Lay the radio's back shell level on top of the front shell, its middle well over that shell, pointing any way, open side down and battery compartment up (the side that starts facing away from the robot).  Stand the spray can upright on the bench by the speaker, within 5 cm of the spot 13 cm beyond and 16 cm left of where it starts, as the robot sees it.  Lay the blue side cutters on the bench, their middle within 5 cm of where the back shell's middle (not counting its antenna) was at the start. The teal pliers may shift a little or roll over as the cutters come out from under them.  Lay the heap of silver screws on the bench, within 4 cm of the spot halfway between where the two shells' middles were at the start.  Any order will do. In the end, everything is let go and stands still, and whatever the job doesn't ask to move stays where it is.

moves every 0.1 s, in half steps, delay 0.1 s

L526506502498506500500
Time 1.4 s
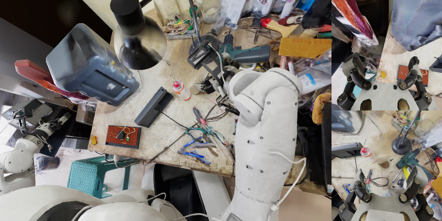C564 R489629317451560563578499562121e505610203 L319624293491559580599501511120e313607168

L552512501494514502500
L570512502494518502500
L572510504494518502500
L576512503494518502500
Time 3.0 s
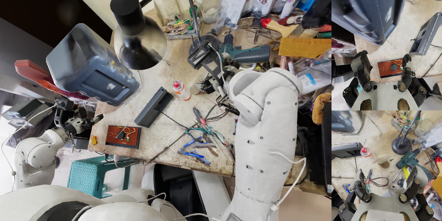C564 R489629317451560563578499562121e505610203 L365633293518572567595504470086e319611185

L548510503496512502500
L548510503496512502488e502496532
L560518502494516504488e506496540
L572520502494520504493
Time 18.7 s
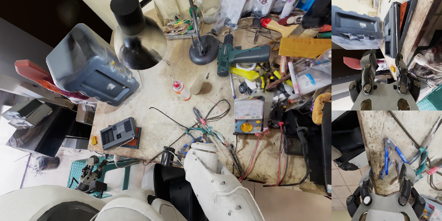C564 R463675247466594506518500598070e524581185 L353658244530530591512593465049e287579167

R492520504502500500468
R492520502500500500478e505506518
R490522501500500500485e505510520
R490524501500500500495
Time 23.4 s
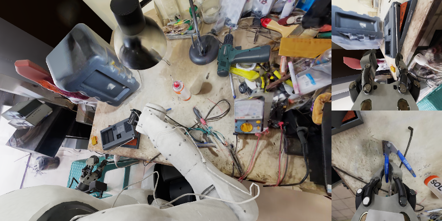C564 R423676285467593514536499593011e496617219 L353658243530530591512593465049e287579167

R481512519498504500490
R485510515
R487508511e498498526
R492510506e509494523
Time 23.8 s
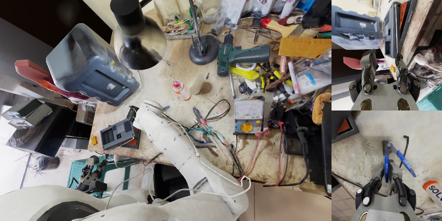C564 R419678288467594514539500592011e492618222 L353658243530530591512593465049e287579167

R500510504
R500512500
R500512500
R500514500
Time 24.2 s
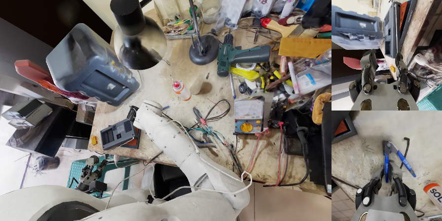C564 R419680289467594514538500592011e493617224 L353658243530530591512593465049e287579167

R500510500
R500504500500500498516e507496512
R498500500500500498516e507496512
R500500502500498500513
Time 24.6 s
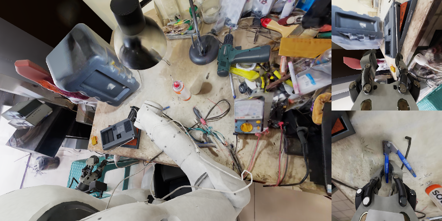C564 R419682289468594514539499592024e494617225 L353658243530530591512593465049e287579167

hold
hold
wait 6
R508480496502502502500
R516460495
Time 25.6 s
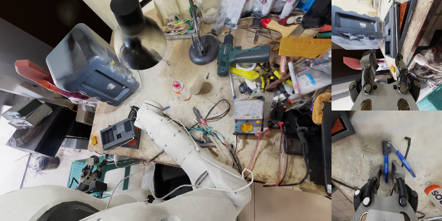C564 R419680288467593514538500592026e496616225 L353658243530530591512593465049e287579167

R540460498505506510510
R558468504511510519510
R572478500509510517506
R570478500509510517517
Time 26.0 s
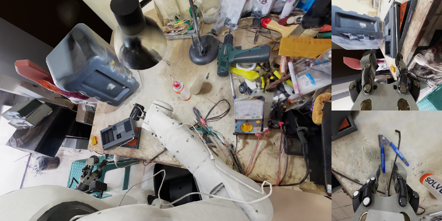C564 R427674289459589520542499591035e505612219 L353658243530530591512593465049e287579167

R574480507509510515517
R576482505509510515510
R550488503506506508500
R548488503506506508517
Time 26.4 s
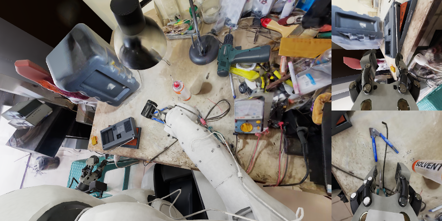C564 R441669290450582529549498587052e517602209 L353658243530530591512593465049e287579167

R555476513509508517517
R573478514509510517510
R550492509506508508500
R545490515507508510517
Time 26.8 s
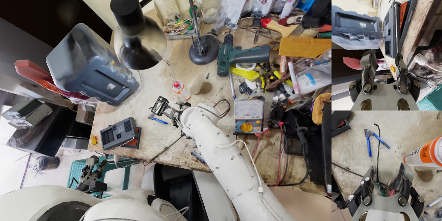C564 R450665293443574536552499585068e521596204 L353658243530530591512593465049e287579167

R550474527513508519517
R558478528511512517510
R546480531509510515500
R534482534509506515500
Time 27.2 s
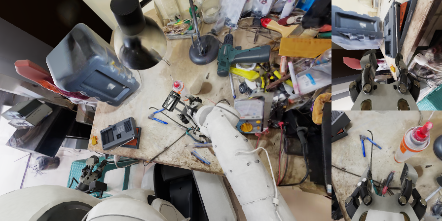C564 R458660298437563545557499582084e522594200 L353658243530530591512593465049e287579167

R528482534509506513500
R522486529507506510500
R517490521506504506500
R513492519504504504500
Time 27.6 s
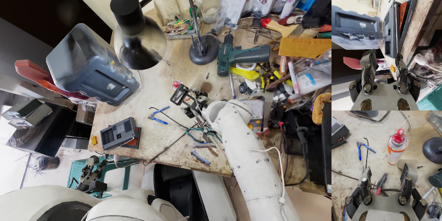C564 R463657304433555550560499580084e521595200 L353658243530530591512593465049e287579167

R509492517e509494513
R507492516502502504500e511492515
R505496512
R506500508502500502500
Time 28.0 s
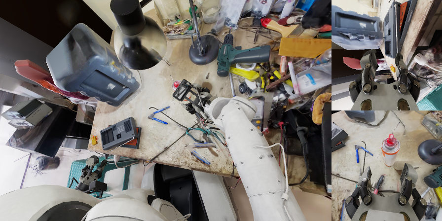C564 R464655307432552552561500579084e522594202 L353658243530530591512593465049e287579167

R505496510
R505498510502500502500
R504498508
hold
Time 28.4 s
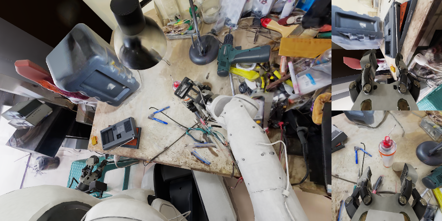C564 R465654309431550553561500579084e522594203 L353658243530530591512593465049e287579167

Re508492502
Re506492502
hold
hold
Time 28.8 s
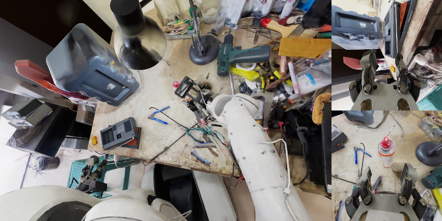C564 R465654310431549553561500579084e523594204 L353658243530530591512593465049e287579167

hold
R487512509
R475520520
R464522530
R462524534
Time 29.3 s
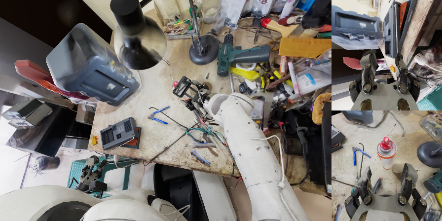C564 R461658313431550553561500579084e521597208 L353658243530530591512593465049e287579167

R462524532
R464522530
R477514519
R483510515
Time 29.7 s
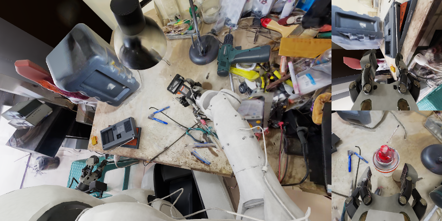C564 R455662318431550553561500579084e517602213 L353658243530530591512593465049e287579167

R483512515
R487506511502502500460
R496500506502502500460
R498498502500500500460
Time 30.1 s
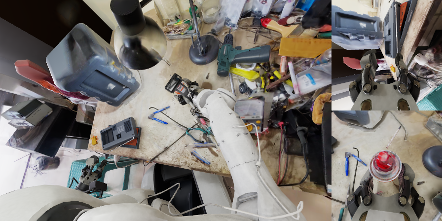C564 R453664320432550554561499579064e515604215 L353658243530530591512593465049e287579167

R500498500500500500460
R500498500500500500460
R500498500500500500460
R500486500
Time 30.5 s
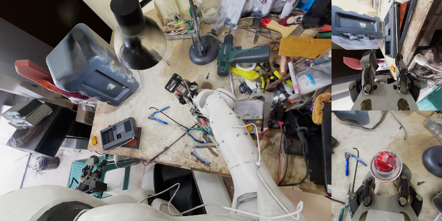C564 R453664320432550554561499579057e516603215 L353658243530530591512593465049e287579167

R500472500
R500464504
R500464506
R500478504
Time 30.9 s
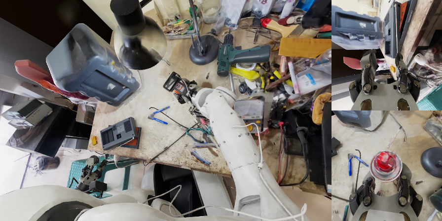C564 R453660319432550553561500579057e517603214 L353658243530530591512593465049e287579167

R500488504
R500494502
R500494504
R500496502
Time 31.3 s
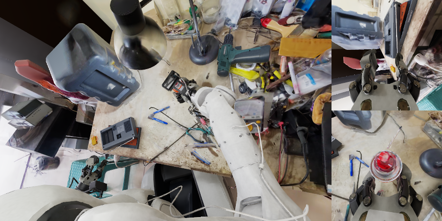C564 R453658320432550553561500579057e517602214 L353658243530530591512593465049e287579167

R500496502
R502496502
R502496502
R500496502
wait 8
R475500509500502500490
R453500517502506500490
R431496520502508502490
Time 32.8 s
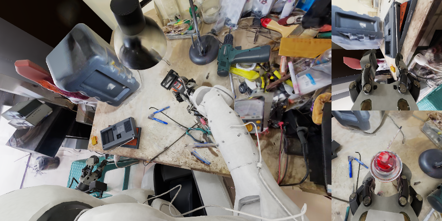C564 R450658321433550555563499578057e516603215 L353658243530530591512593465049e287579167

R427498520500510502490
R423496521500510502490
R449496511
R449496511502504502490
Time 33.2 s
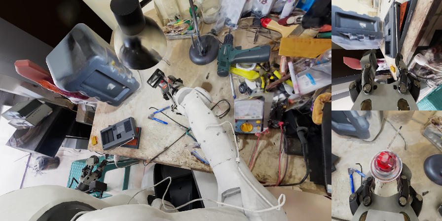C564 R436657325437549560569500573057e506611217 L353658243530530591512593465049e287579167

R441502518500510500490
R423502517498510502490
R447500513
R447500513500504502490
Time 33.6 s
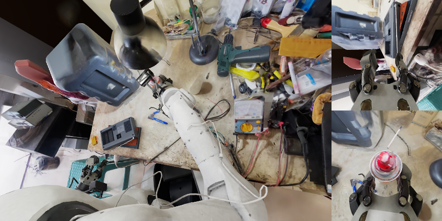C564 R425657329441549564573500568057e498615220 L353658243530530591512593465049e287579167

R443506519500510500490
R431504514500508502490
R447502511
R459506510500504500490
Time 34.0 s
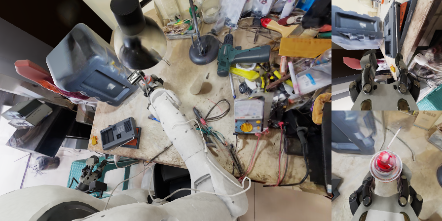C564 R415658332445549567577500563057e490619223 L353658243530530591512593465049e287579167

R465508510
R466510504500502500490
R474508506
R478506505500502500490
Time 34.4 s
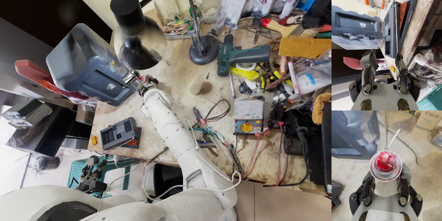C564 R409660334447549569579500561057e485620225 L353658243530530591512593465049e287579167

R486502503
R492506500
R496512498
R496514498
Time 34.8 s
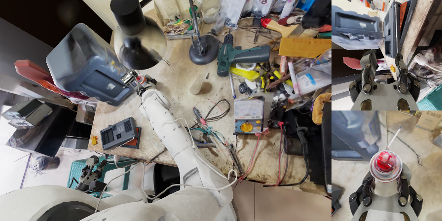C564 R408661335448549570580500560057e483620225 L353658243530530591512593465049e287579167

R496512498
R496512498
R496510498
R494506498500498500518
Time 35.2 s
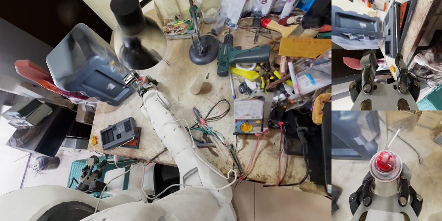C564 R408663335448549570580500560057e483621225 L353658243530530591512593465049e287579167

R494502498500500500518
R496500500500500500515
R496502498
R496504496
